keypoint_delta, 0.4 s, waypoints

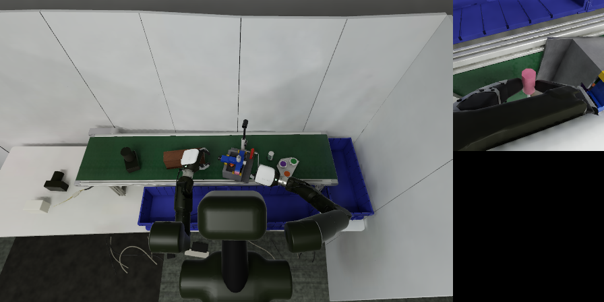R 140 1207 554, -20 84 50, -95 -28 9, 15, tips -4 128 169, -7 163 174, -15 118 112, -34 121 109, -54 124 107. L -121 1146 624, 64 71 31, -1 -40 92, 38, tips 6 124 169, 8 182 172, 20 125 109, 38 127 108, 58 129 106. Camera 1270, -2 86 51, 100 2 0

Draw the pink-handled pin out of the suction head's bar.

R520531538499499499527511495t500500500 L462515474469485545475512537t500500500
